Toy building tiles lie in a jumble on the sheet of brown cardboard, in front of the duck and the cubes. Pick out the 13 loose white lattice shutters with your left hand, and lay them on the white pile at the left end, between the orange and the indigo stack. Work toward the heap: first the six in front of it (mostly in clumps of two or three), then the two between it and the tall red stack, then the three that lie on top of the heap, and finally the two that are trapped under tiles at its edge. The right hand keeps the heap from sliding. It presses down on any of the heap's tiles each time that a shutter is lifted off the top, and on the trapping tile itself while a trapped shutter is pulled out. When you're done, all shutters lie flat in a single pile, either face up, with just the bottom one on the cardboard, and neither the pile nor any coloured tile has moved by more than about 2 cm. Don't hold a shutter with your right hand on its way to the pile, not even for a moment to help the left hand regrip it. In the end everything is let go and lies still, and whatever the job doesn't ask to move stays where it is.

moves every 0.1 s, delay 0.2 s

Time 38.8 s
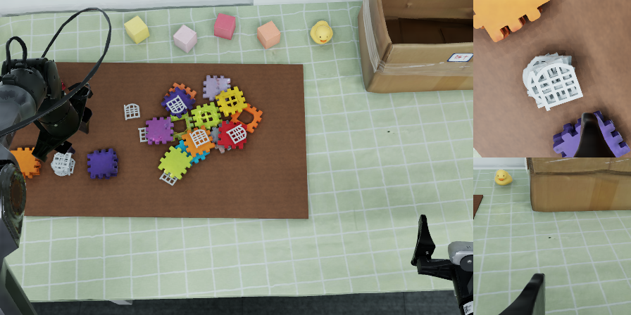C570 R584700294507540592600495495100 L429730341501600499554501584036

L519498518499525501500
L520498518499525501500
L519497518499525501500
L519497518499526501500
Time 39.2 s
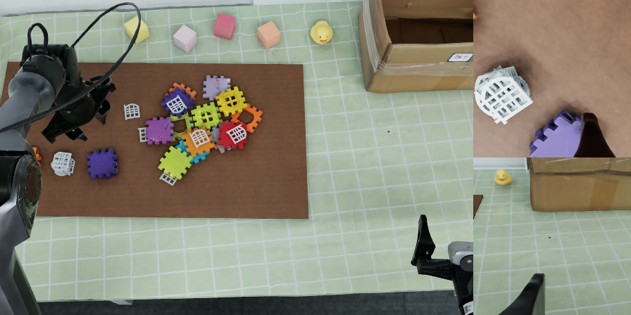C570 R584700294507540592600495495100 L434730347501600498572500569036

L519498517499526501500
L513498511500518501500
L512499510500516501500
L511499510500515501500
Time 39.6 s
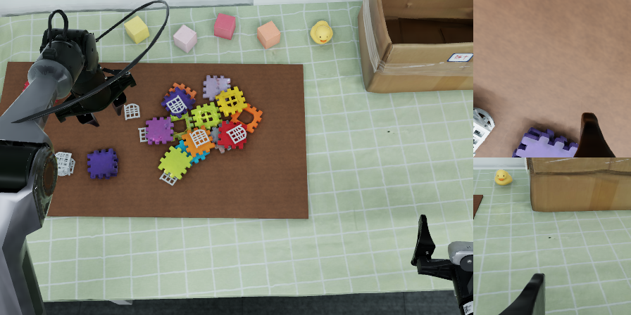C570 R584700294507540592600495495100 L440730353501600498588500547036

L511499511500515501500
L508498508499511501500
L507499506499509501500
L506499506499509501500
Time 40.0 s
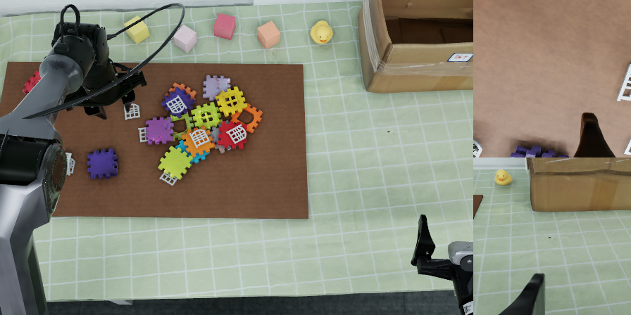C570 R584700294507540592600495495100 L444731356501600498594500534036

L507499506500509501500
L508499506500510501500
L508499506500510501500
L507498506500509501500
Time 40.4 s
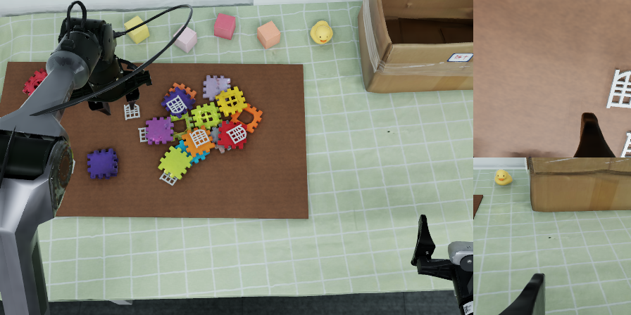C570 R584700294507540592600495495100 L446732358501600498597500524036

L504498504500506501500
L502497502500503501500
L501497501
L501496500
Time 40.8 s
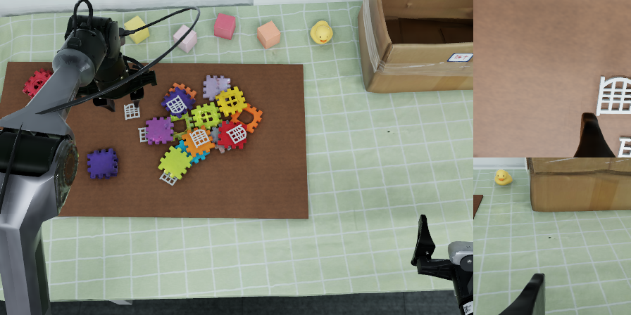C570 R584700294507540592600495495100 L447733359501600498598499518036

L501496500
L501496500
L501497501
L501497501
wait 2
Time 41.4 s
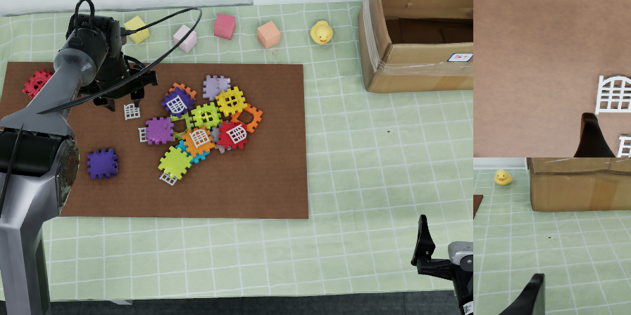C570 R584700294507540592600495495100 L448732359500600498599500517036

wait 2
L501515500
L501527500
L502534500
L501532500
L501520500
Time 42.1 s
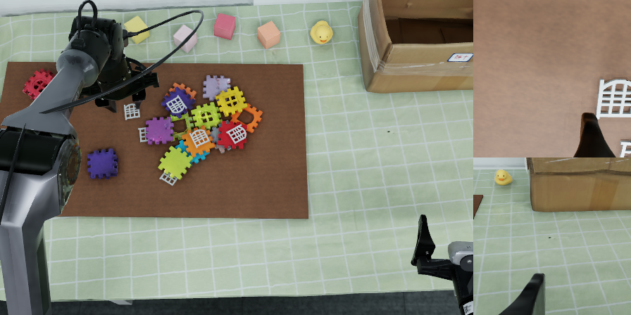C570 R584700294507540592600495495100 L448737359500600497599501516036

L500510500
L500505500
L500505500
L500505499
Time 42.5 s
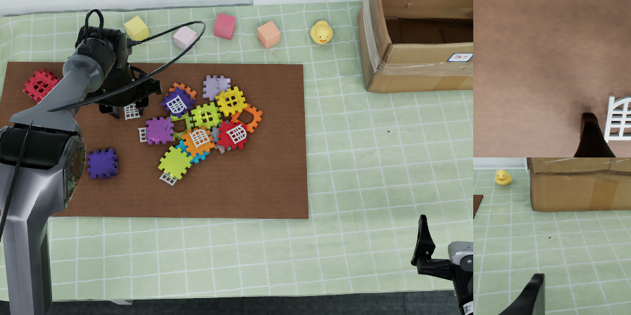C570 R584700294507540592600495495100 L448741359500600497599501516036

L500505499
L500504499500500500491
L500502500500500500491
L500502500499500500486
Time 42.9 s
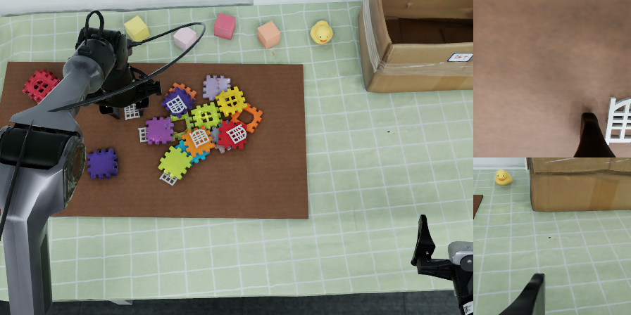C570 R584700294507540592600495495100 L448741359500600497599501516034

L500502499499500500490
L501502499499500500492
L500502499499500500492
L500501499499500500492
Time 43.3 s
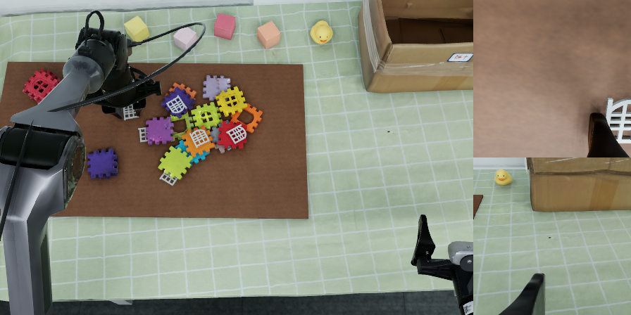C570 R584700294507540592600495495100 L448741359500600497599501516027

L500485500
L500469501
L500471502
L500476502
L500483503
L500486502
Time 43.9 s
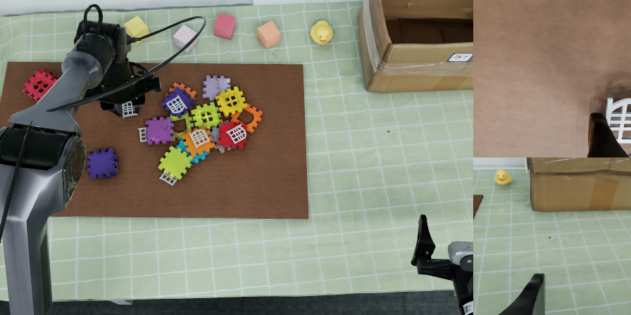C570 R584700294507540592600495495100 L448738359499600495599501516027

L500487503
L500487503
L500489502
L500493501
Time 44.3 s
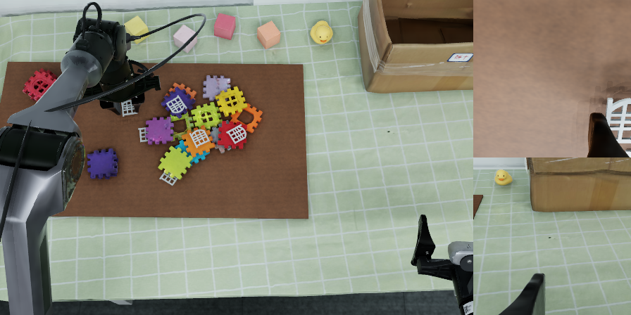C570 R584700294507540592600495495100 L448737359499600495599501516027

L500497501
hold
hold
hold
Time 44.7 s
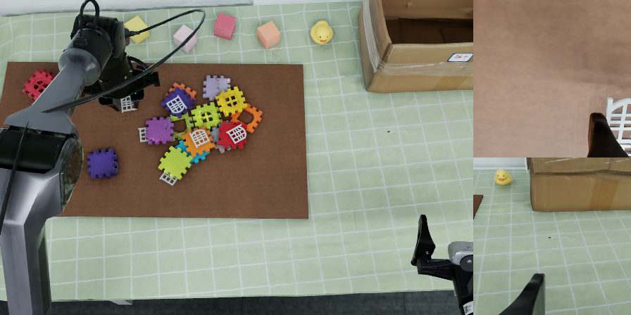C570 R584700294507540592600495495100 L448734360500600497599501516027

hold
R494501501494496499489 L491497491500502500490
R489503502488492498489 L482494483500505500490
R484503503484487496484 L475492476501508499490
R481503503484485495489 L470492475501509499490
R480504503484484493483 L469495474502510499490
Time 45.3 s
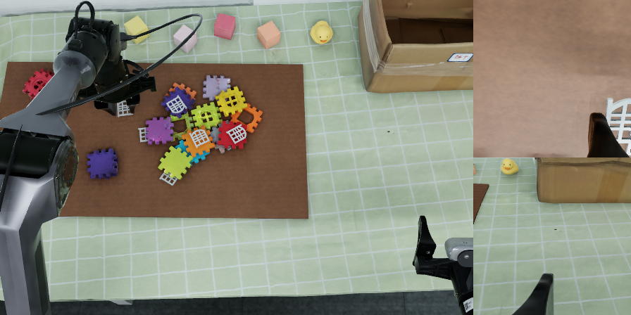C570 R582701295503546589600494500087 L446732356499600495599501512026

R481505503484484492488 L470498473501510499490
R480506504485483491483 L471500473501510499490
R479506504486483490488 L470501473501509499490
R479505504487482489483 L470502473502509499490
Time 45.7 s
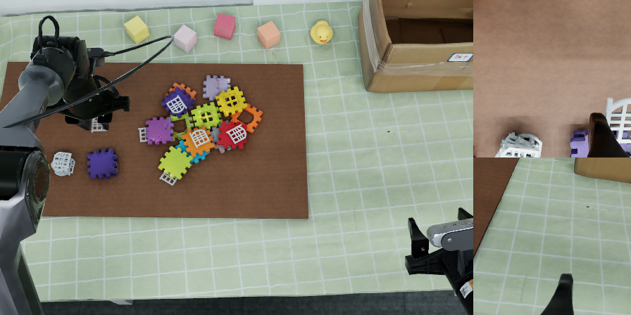C570 R575702296491561579598490519065 L435730347499600495600501501026

R479505504488482489488 L470502473502510499490
R479506504489483489483 L472506474502510499490
R478506504489483489489 L474509475501509499490
R477506504490482488484 L482518483501507499490
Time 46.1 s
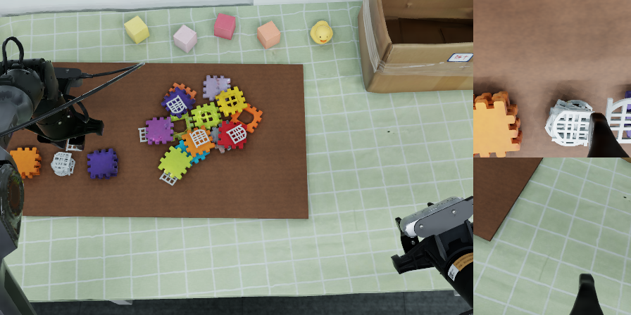C570 R568703297483573566590484541043 L425729337500600496600500490026

R476506504491483488488 L490524490501505500490
R475506505492482487483 L496519496502503500490
R475506505493482487488 L499514498
R474506506493482487487 L499509498
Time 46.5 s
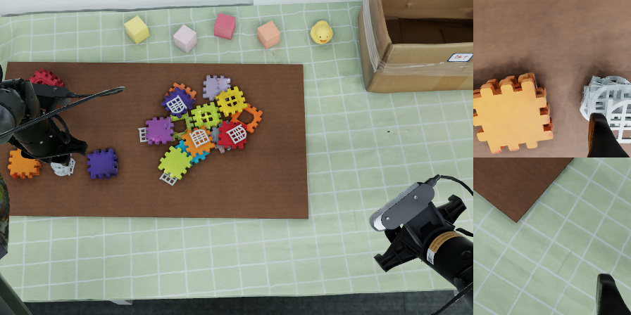C570 R559704299479581554577480560022 L419733332500600497598500482026

R473507506494482486492 L500507497
R471507506495481485492 L500507497499499499514
R471508507497480485500 L500507497499499499510
R469508508498481485500 L502494499499500499506
